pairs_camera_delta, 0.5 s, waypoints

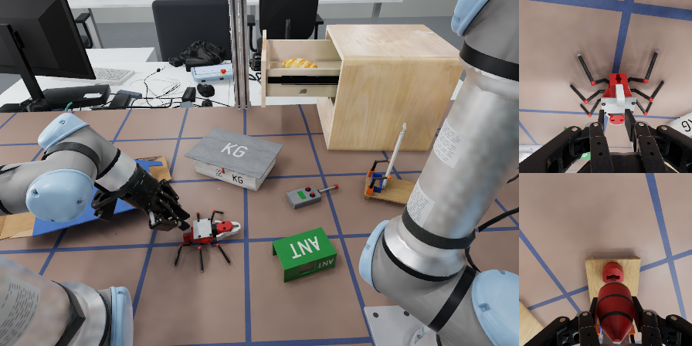R 481 1 813, -29 65 71, -33 62 -71, 45. L -178 112 711, 52 59 61, -15 -65 75, 29. Camera 644, -1 -76 -65

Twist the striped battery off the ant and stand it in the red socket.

R: position x=+0 y=+17 z=+16 grip=-40 | L: position x=+144 y=+7 z=-56 rotation rx=-2.4 ry=-10.2 rz=+3.1 grip=+59
